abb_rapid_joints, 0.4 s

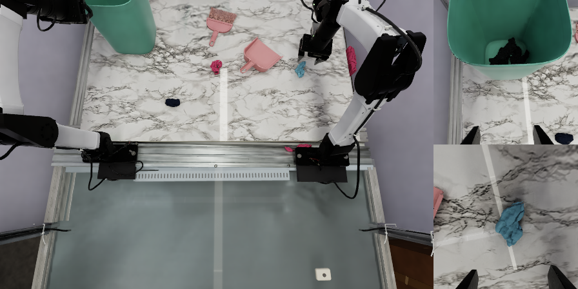R joints 9 113 90 -68 0 20, 366 -345 87, 1 0 -100, -20 -98 0, 60. L joints -2 81 98 -70 1 0, 339 384 320, 60 -4 -80, -5 -100 1, 47. Camera -150 2 812, 23 0 -97, 1 -100 1
T_ROB_R: MoveAbsJ [9.5,112.6,90.4,-68.1,0.0,20.0], vmax, fine, tool0;
T_ROB_R: g_MoveTo 59.6;
T_ROB_L: MoveAbsJ [-2.4,81.2,98.0,-70.5,1.5,-0.1], vmax, fine, tool0;
T_ROB_L: g_MoveTo 46.5;

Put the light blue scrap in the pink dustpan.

T_ROB_R: MoveAbsJ [8.8,117.8,82.8,-55.7,0.1,19.4], vmax, fine, tool0;
T_ROB_L: MoveAbsJ [-2.5,81.2,98.2,-70.7,1.3,-0.3], vmax, fine, tool0;
